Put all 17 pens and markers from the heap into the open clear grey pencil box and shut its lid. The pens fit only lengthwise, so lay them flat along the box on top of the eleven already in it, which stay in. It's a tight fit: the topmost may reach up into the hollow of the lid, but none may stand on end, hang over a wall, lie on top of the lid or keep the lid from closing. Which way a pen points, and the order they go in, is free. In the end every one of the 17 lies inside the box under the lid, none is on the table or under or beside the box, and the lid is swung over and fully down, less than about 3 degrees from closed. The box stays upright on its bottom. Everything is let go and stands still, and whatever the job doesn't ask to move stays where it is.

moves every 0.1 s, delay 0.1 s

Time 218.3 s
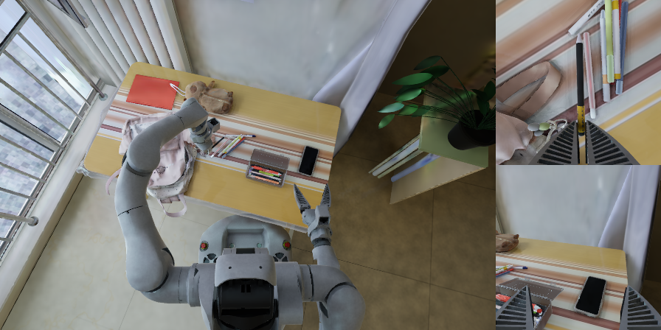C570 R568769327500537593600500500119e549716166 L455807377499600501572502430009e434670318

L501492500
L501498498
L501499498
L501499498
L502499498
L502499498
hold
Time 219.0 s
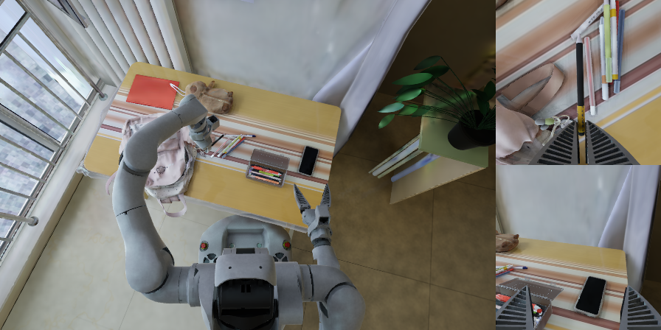C570 R568769327500537593600500500119e549716166 L455803377499600501572501430009e434667317

hold
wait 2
L511500495500506500492
L523499489500512500492
L529499487500517500492
L530500487500519500492
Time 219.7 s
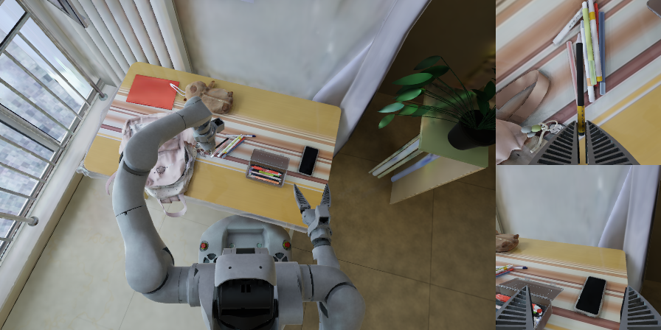C570 R568769327500537593600500500119e549716166 L461803373500600501564501423009e435666317

L530500486500519500492
L530500486500519500492
L529499487500519500492
L530500487500519500492
L530500486501519500492
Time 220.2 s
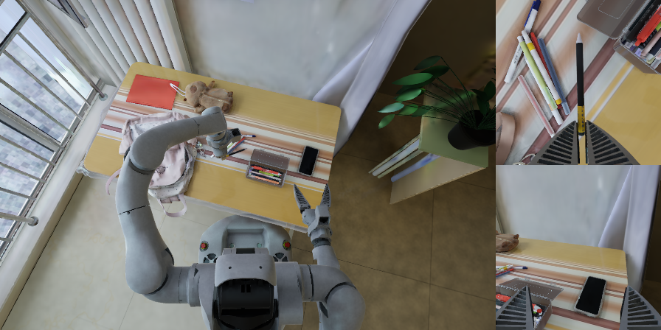C570 R568769327500537593600500500119e549716166 L477802366500600501533501406009e441662317

L530500485500519500492
L529500485500519500492
L530500486500519500492
L529500485500519500492
L529500486500520500492e512500499
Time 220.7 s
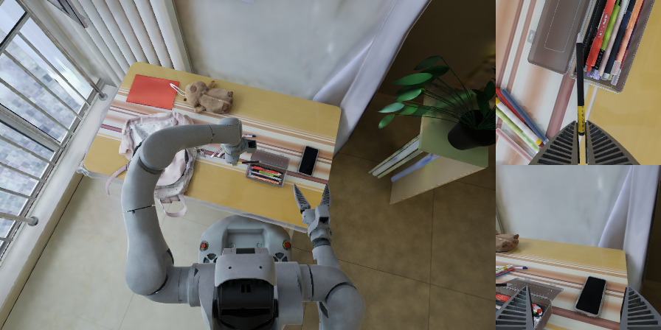C570 R568769327500537593600500500119e549716166 L492802359501600501501501400009e449660316

L529500485500520500492e512502499
L530502483499519500492
L531504483499514500492
L530505485500508500492
L525505488501505500492
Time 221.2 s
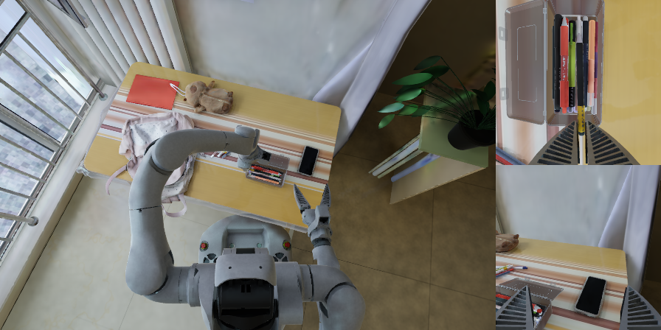C570 R568769327500537593600500500119e549716166 L507803352501600500474501403009e456660316

L513504494500503500492
L504507498
L501511500
L500511500
L500508501
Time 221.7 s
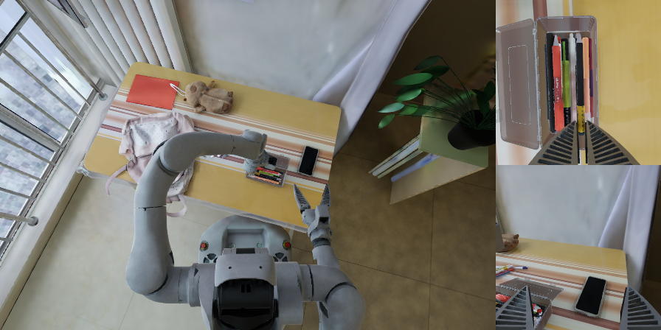C570 R568769327500537593600500500119e549716166 L511805350501600500472500404009e459662315

L500504502501501500514
L499503503501501500509
L499502502501501500507
hold
hold
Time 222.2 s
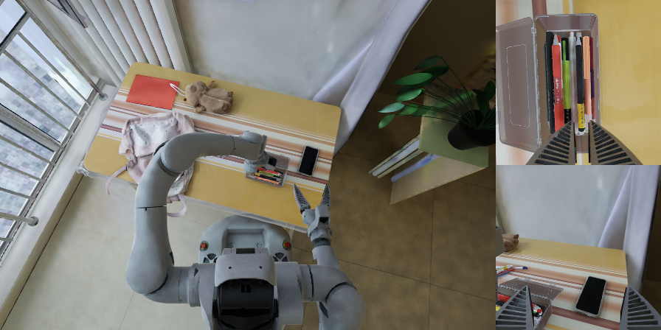C570 R568769327500537593600500500119e549716166 L511807350501600501472501404017e459663316

hold
L499497501
L500493500
L500487500
L500483500e494493499
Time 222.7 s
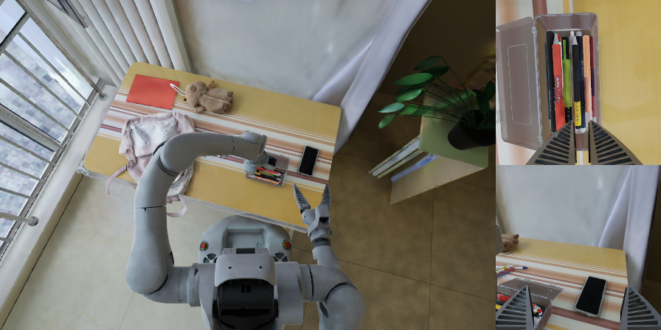C570 R568769327500537593600500500119e549716166 L510805350501600501471502404017e459662316

L500488499e495497500
L499496500
hold
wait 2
L491500507500496500500
L483500515500492500500
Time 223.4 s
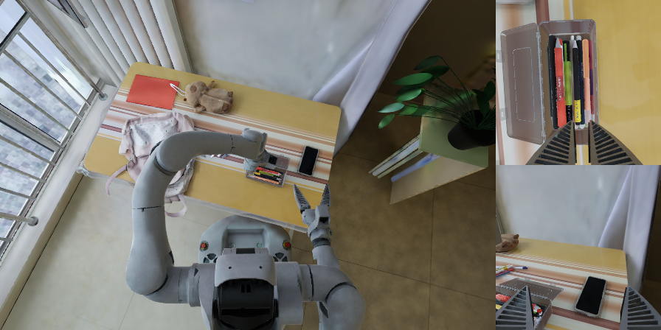C570 R568769327500537593600500500119e549716166 L510802351501600501473502404017e456661316

L478500520500485499500
L476501520500481499500
L477501520500480499500
L477502520500480499500
L477502520500480499500
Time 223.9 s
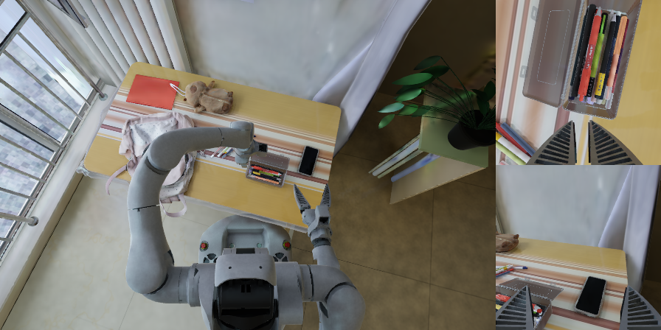C570 R568769327500537593600500500119e549716166 L500802360502600502499502400017e450663317

L477501519500480499500e482513504
L477501519500480499505e483513503
L474505517499479499505
L475503518500479499500
L476502519500480499500
